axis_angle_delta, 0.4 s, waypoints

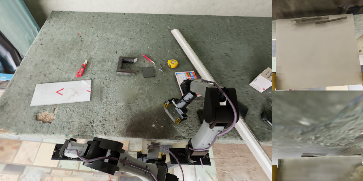R 220 -226 34, -32 45 -83, -84 -54 3, 90. L 8 -103 -7, 65 -4 -76, -6 -100 -1, 90. Camera -125 -12 835, 53 0 -84, 3 -100 2

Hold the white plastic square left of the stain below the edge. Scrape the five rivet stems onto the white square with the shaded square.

right position: 0.0 0.0 0.0; gripper: 7.5
left position: 0.5 0.5 -0.1; rotation: 0.95 0.27 -0.17 0.4; gripper: 7.6
